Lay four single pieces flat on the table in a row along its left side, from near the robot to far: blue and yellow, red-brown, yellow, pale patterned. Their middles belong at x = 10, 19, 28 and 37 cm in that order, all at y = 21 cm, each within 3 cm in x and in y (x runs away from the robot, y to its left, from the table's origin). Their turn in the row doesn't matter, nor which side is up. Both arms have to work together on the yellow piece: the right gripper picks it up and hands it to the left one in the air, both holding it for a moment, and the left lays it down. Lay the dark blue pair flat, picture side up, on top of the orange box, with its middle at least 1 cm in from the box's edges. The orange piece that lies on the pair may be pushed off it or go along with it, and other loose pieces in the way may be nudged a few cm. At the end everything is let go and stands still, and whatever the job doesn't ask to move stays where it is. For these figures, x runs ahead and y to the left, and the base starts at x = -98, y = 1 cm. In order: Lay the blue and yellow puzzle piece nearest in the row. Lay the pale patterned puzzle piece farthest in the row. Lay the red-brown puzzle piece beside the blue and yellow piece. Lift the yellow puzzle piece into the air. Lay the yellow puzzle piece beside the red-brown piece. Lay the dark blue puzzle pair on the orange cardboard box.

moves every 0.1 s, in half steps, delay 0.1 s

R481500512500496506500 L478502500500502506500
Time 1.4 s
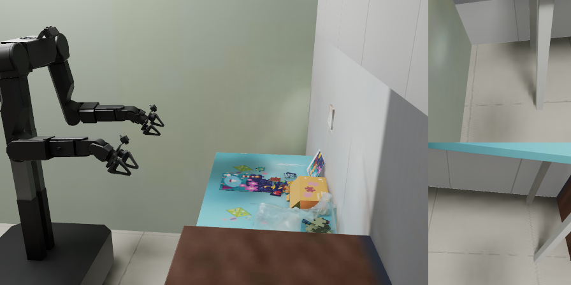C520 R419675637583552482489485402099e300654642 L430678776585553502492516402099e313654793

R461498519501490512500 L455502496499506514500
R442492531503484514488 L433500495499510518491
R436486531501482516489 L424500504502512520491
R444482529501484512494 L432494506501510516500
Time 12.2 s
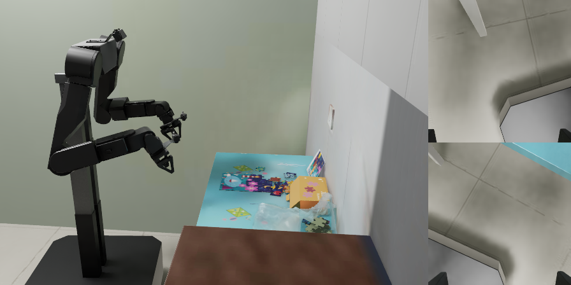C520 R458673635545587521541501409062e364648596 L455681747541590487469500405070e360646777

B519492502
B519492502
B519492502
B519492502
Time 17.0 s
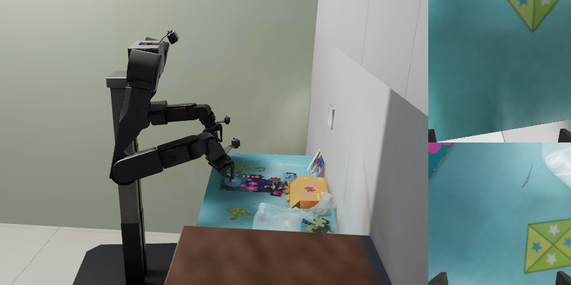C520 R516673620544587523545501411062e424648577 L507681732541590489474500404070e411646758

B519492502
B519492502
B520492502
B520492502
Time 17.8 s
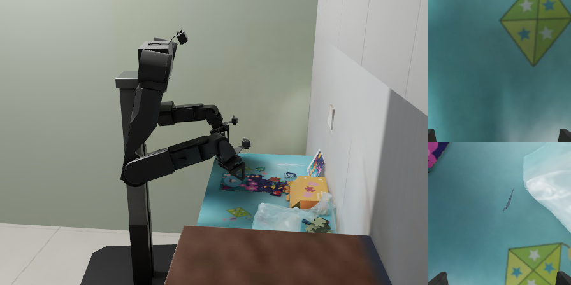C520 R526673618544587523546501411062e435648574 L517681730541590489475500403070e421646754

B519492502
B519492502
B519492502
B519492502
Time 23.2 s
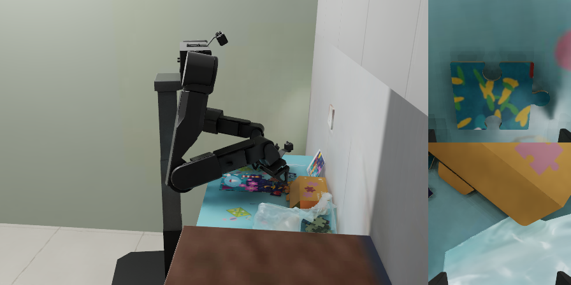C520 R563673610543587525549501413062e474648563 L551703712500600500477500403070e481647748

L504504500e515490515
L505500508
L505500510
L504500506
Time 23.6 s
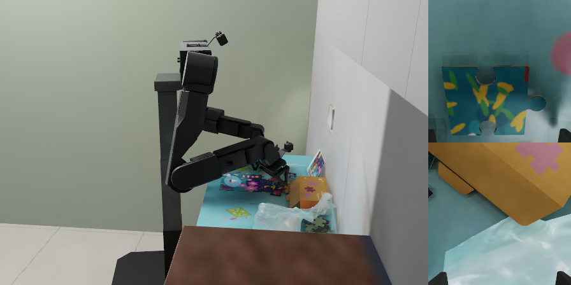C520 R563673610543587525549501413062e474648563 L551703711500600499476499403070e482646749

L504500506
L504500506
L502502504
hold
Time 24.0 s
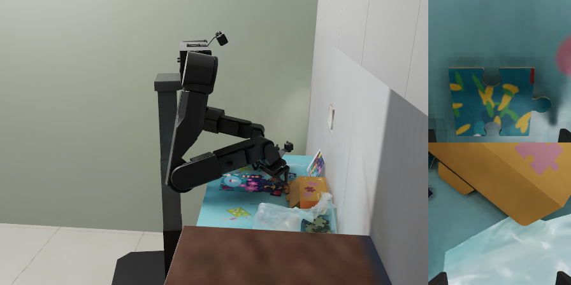C520 R563673610543587525549501413062e474648563 L551703712500600500477500403070e482646750

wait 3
L500502500
L498506502
L498510502
L498512500e513488517
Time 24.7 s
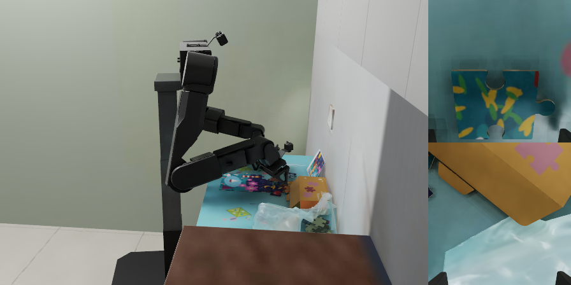C520 R563673610543587525549501413062e474648563 L551704713500600500477501403070e483645750

L496512500e517486519
L499508508
L500506504
L496506498
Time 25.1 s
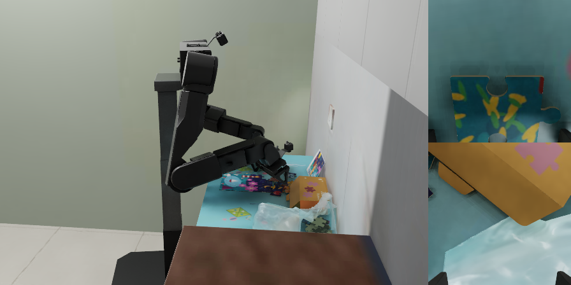C520 R563673610543587525549501413062e474648563 L551705713500600500477500403070e485643753

L496506498e511490515
L496506498e515488517
L496506500500504500495
L496506500500500500495
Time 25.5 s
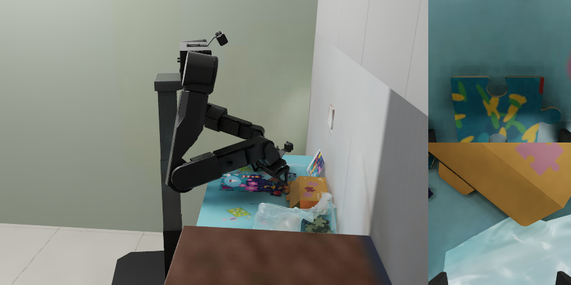C520 R564673611543587525549501413062e474648564 L552705713501600500477500403068e487642754

L494506498500500502495
L494506498500500502495
L496504502500500500495
L494504500500500502495
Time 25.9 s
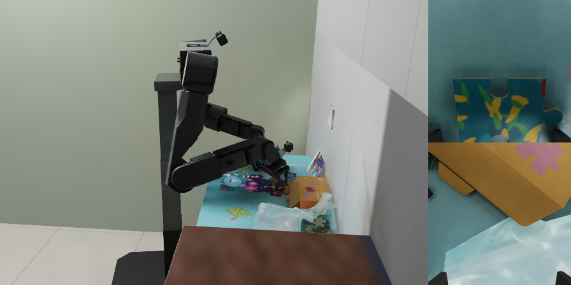C520 R564673611543587525549501413062e474648564 L552705713501600500477500403061e487642755

L498504500500500500495
L498504498500500500495
L496504500500500502495
L496504500500500502495
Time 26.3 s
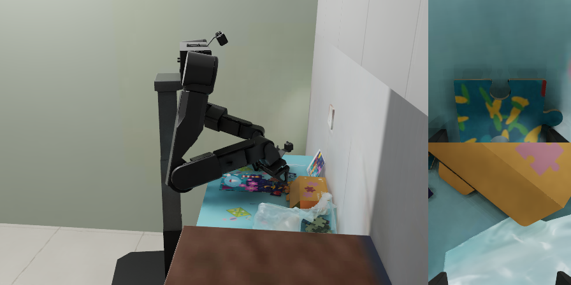C520 R564673611543587525549501413062e474648564 L552705713501600500477500403053e487642755

L496502502500500502495
L496502502500500500495
L498502500500500500495
L496502500500500502495
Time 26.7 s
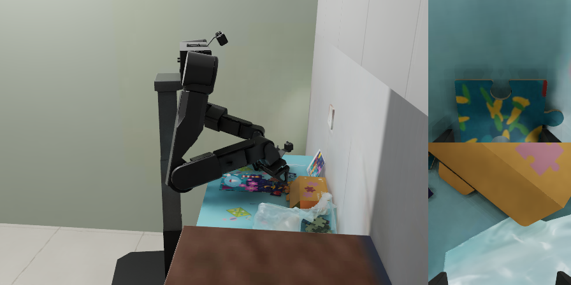C520 R564673611543587525549501413062e474648564 L552705713501600500477500403047e487642755

L496502500500500502495
L496502500500500500495
L496502500500500500495
L496502500500500500495
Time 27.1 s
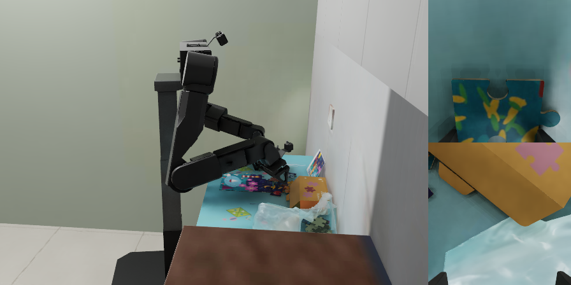C520 R564673611543587525549501413062e474648564 L552705713501600500477500403043e487642755

L496502498500500500495
L496488498500500502507
L496476498
L500464496
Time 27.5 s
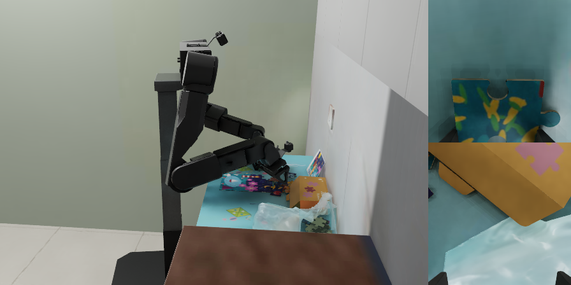C520 R564673611543587525549501413062e474648564 L551705713499600501477500403043e487642756

L506458497e516478527
L506468500e516478527
L510478505502504494500
L516482495498502494500
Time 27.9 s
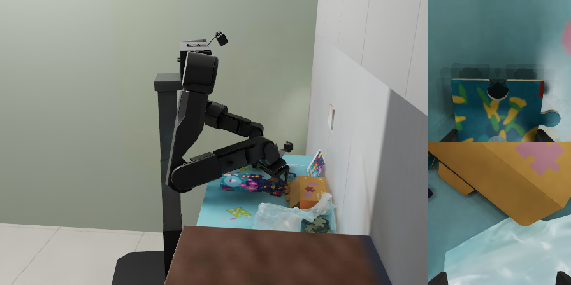C520 R564673611543587525549501413062e474648564 L549702713498600500478500403043e488640758

L513486493
L512486495
L512486497
L510488497
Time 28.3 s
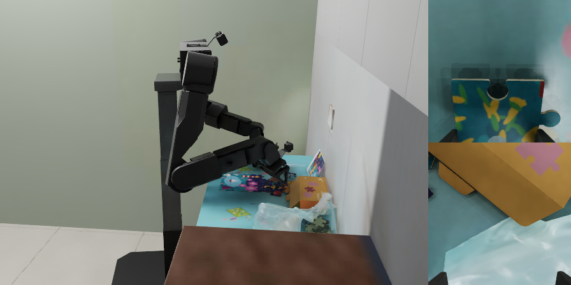C520 R564673611543587525549501413062e474648564 L550701713499600500477500403043e488640758

L504494498
hold
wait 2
L492498519500496500500
L485498537
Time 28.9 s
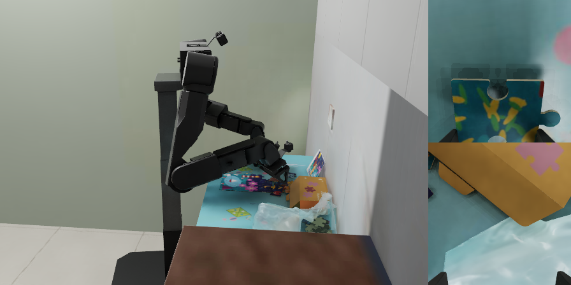C520 R564673611543587525549501413062e474648564 L551700713500600500477500403043e487638760

L471500558502492500500
L462502573502488502500e468456554
L463502557500490504500e476458548
L469498566504494500500
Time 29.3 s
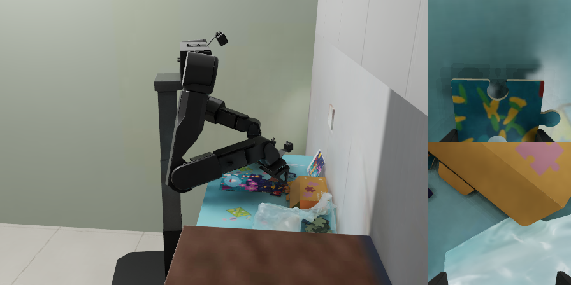C520 R564673611543587525549501413062e474648564 L547699726500600501482501402043e483633767

L463502555498492500500
L455506557500492504500
L469502564504490502500e475460534
L480502551500492500500e484466527
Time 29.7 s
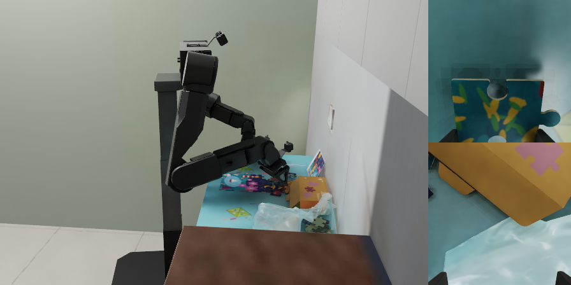C520 R564673611543587525549501413062e474648564 L541699735501600500487500401043e478626773

L477506540502496502500
L474512528500494504500
L483516517
L491518515
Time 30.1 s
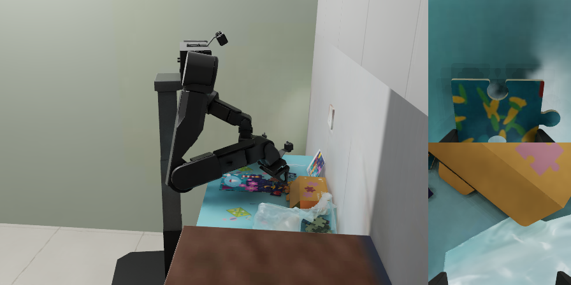C520 R564673611543587525549501413062e474648564 L539699740502600500488500401043e477622777

L489522515
L489524511
L489524507
L488526503
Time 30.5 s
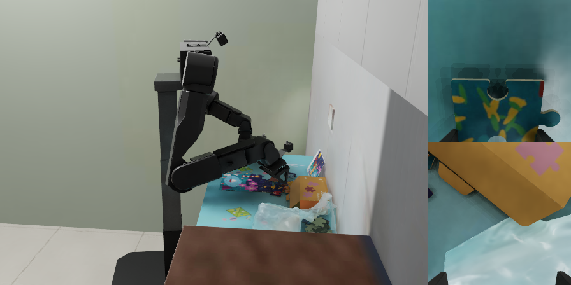C520 R564673611543587525549501413062e474648564 L539701742502600501488501401043e476622777

L488522499
L488518495
L491514493
L491512493
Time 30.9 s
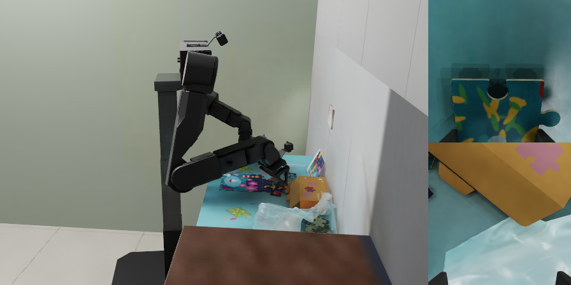C520 R564673611543587525549501413062e474648564 L539703743502600501489501401043e476622776

L491512493
L491512493498498502530
L492510495500498502530
L494506500500498502518
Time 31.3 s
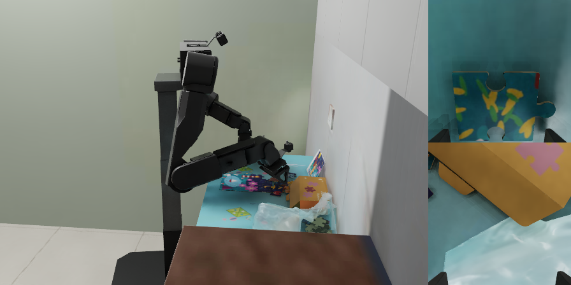C520 R564673611543587525549501413062e474648564 L538704742501600500489500401070e476623776

hold
hold
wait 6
L502478498
L504456498
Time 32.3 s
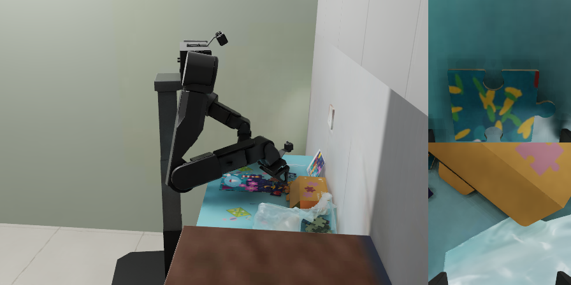C520 R564673611543587525549501413062e474648564 L537704742500600501491501400071e476623775

L526452474
L545456460
L558464453500504494500
L564472433497506494500
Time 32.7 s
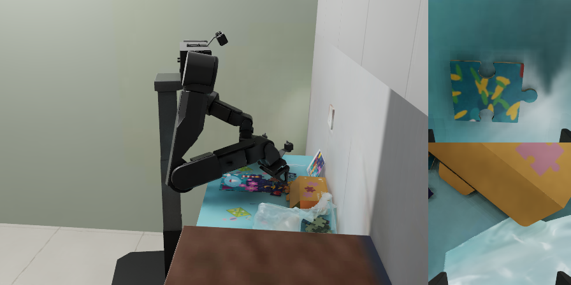C520 R564673611543587525549501413062e474648564 L543697738499600501492501400071e480624774

L554482432498504496500e566518479
L558486435e574514478
L544486459500506498500
L540488455498504498495
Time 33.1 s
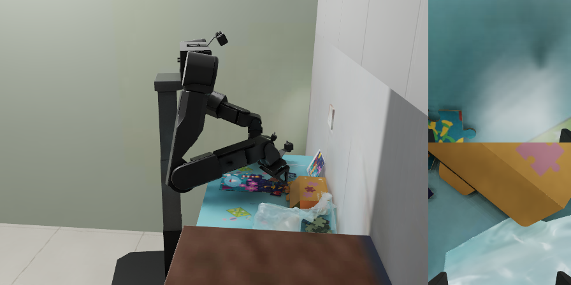C520 R564673611543587525549501413062e474648564 L552694726501600499491499400071e490629769

L542492453502502500495
L559488439e579506470
L548488456e569492488
L541488465
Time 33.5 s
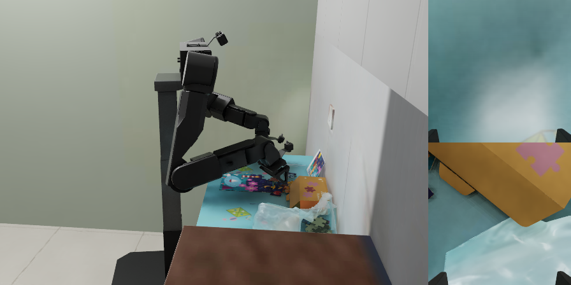C520 R564673611543587525549501413062e474648564 L560693716501600499491499400066e500632764

L541490459
L551490438
L546486454e568484479
L545488464500502498495e571474486
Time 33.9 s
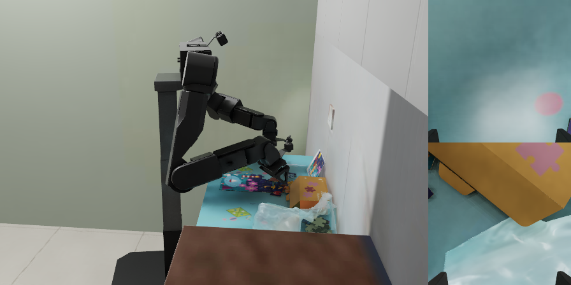C520 R564673611543587525549501413062e474648564 L567692706500600497491497400066e511632758

L544488472506504500495
L557488461
L540490455
L535494463e558474477
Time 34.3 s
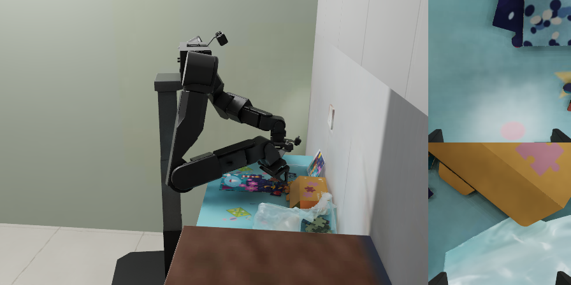C520 R564673611543587525549501413062e474648563 L575690697500600497490497401061e522630753

L534496477e561466485
L543488483508504497500
L534490477
L520496476
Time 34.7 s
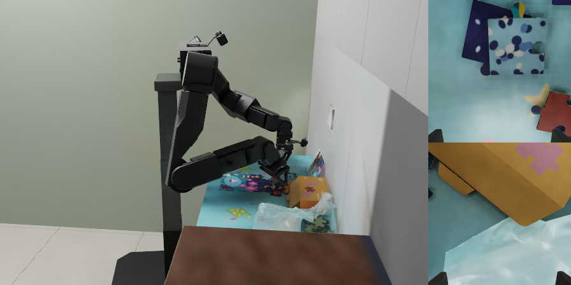C520 R564673611543587525549501413062e474648563 L580689693499600499491499400061e531626749

L515498489e535472495
L518500499e534466503
L519500510506504495500
L513510511
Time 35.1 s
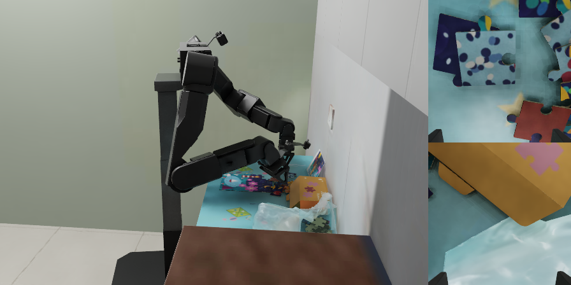C520 R564673611543587525549501413062e474648563 L582690690500600498490498400061e535625746

L504516506
L504514500e518484495
L502514494e521482494
L508502501
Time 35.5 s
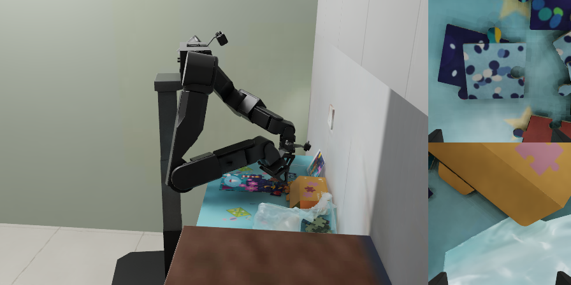C520 R564673611543587525549501413062e474648563 L581694690498600499490498400061e536624746

L516492505
L510492505
L508494503
L508494503
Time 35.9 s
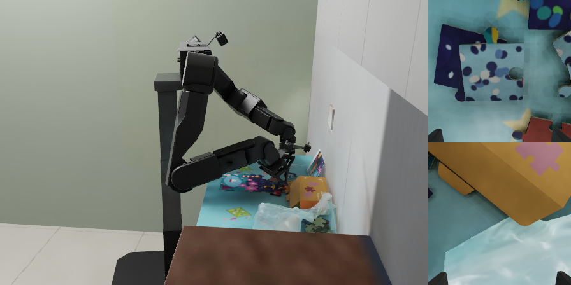C520 R564673611543587525549501413062e474648563 L582694690499600499491499400061e537623745

L508494503
L506496502
L504498502
hold
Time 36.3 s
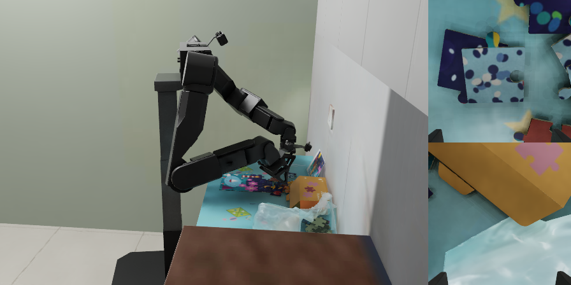C520 R564673611543587525549501413062e474648563 L583693690500600500490500401061e538623745

hold
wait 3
L502516500500498500500
L504528500500496500500
L498530498
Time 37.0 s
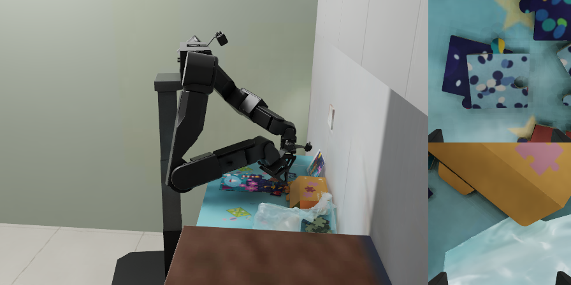C520 R564673611543587525549501413062e474648563 L585695691502600501491501400061e538623744

L495526494
L491528493498498504500
L487530493498498506500
L487522493
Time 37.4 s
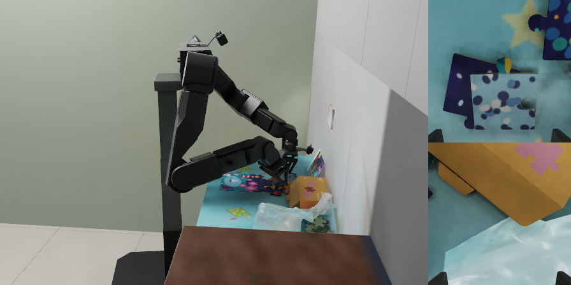C520 R564673611543587525549501413062e474648563 L586699691502600502491502400061e538624743

L489518493
L489520493
L487524493
L487524493
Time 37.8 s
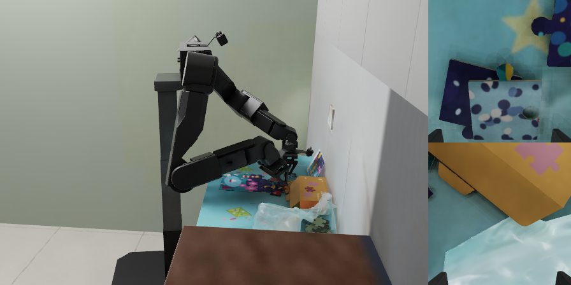C520 R564673611543587525549501413062e474648563 L586701691502600502491502400061e538625742

L489516493
L491510493
L491506491
L491506491
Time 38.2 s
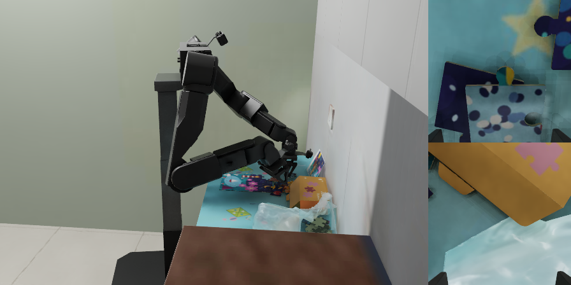C520 R564673611543587525549501413062e474648563 L586702691501600502491502400061e537625741

L491506491
L491506491
L491506493
L494504498
hold
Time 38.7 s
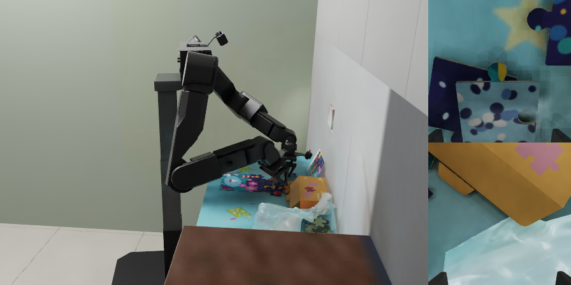C520 R564673611543587525549501413062e474648563 L584703690500600501492501400061e537626741

hold
hold
L498504500
L496508500
L496512500
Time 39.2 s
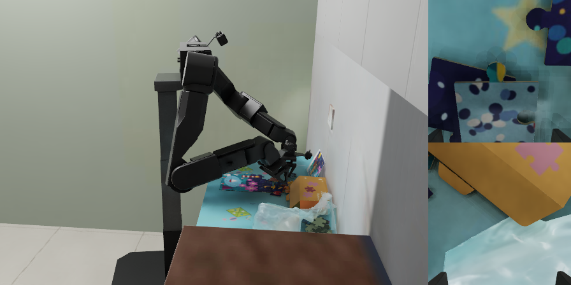C520 R564673611543587525549501413062e474648563 L584704690500600500492501400061e537626741

L496512500
L498506500
L500504500
hold
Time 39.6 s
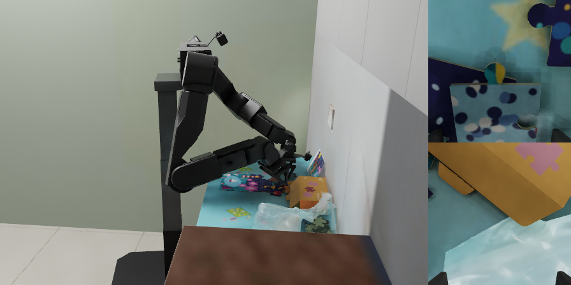C520 R564673611543587525549501413062e474648563 L584705690500600500492500400061e536627740

hold
L500502500500498500495
L500500498500498500495
L498502498500500500495
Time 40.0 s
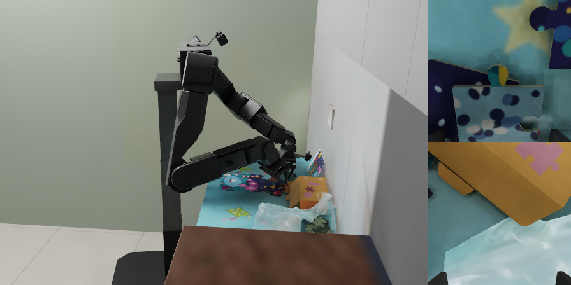C520 R564673611543587525549501413062e474648563 L584705690500600500492500400056e536627740

L498502498500500500495
L498502500500500500495
L498500500500500500495
L498502502500500500495
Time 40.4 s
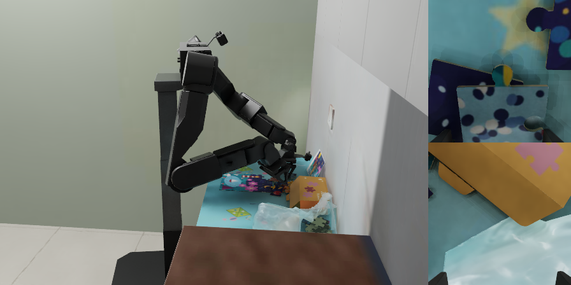C520 R564673611543587525549501413062e474648563 L584705690500600500492500400048e536627740

L498502500500500500495
L498500500500500500495
L498500500500500500495
L498500500500500500495
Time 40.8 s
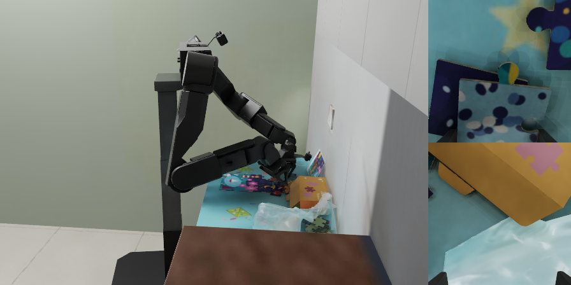C520 R564673611543587525549501413062e474648563 L584705690500600500492500400045e536627740

L498502502500500500495
L498502502500500500507
L498488502
L498476502
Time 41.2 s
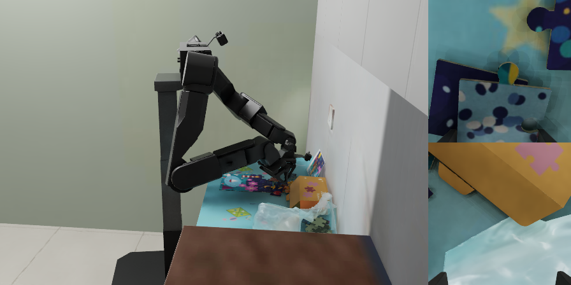C520 R564673611543587525549501413062e474648563 L584705690500600500493500400045e536627740

L502466500
L509460507
L515470513
L519478510
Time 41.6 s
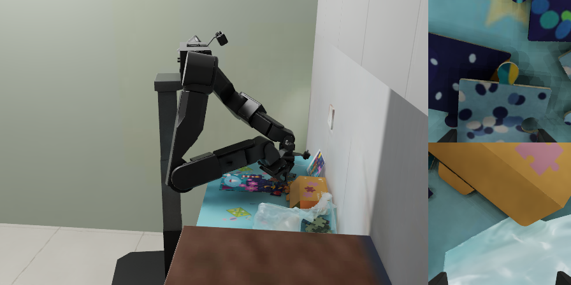C520 R564673611543587525549501413062e474648563 L581701688498600499493499400045e536627741

L521482510
L521484510
L521484510
L519484512
L515488511
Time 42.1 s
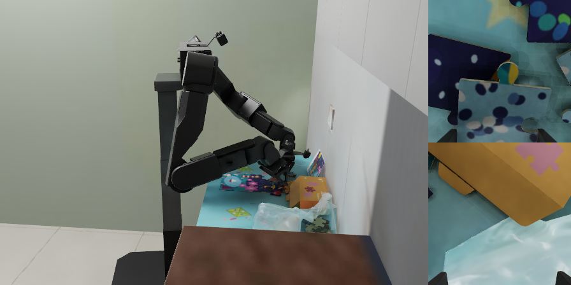C520 R564673611543587525549501413062e474648563 L583700689500600499493499400045e536626742

L505496506
L502498502
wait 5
L507496517500502496500
L515492533499506492500
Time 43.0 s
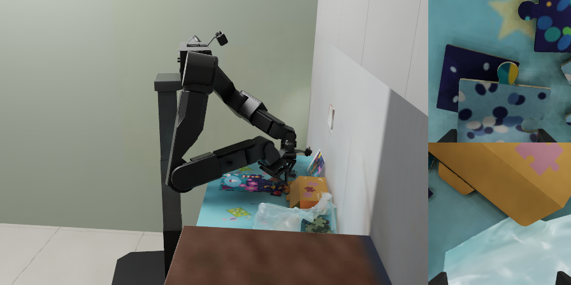C520 R564673611543587525549501413062e474648563 L584699690501600499492499400045e536624744

L525488560499508488500
L530486571497506484500
L527486560497504486500
L528488556495504486500
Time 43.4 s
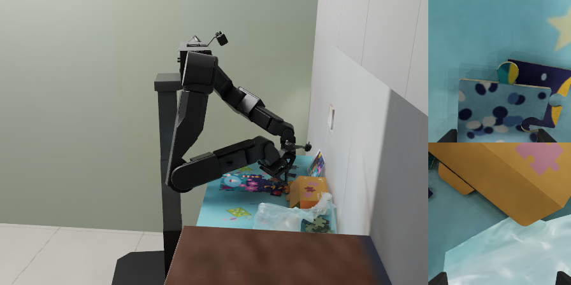C520 R564673611543587525549501413062e474648563 L588697703510599499485501401045e533621752

L532490555493508483500
L531492569495504486500
L528498579495502488500
L532500579495504486500
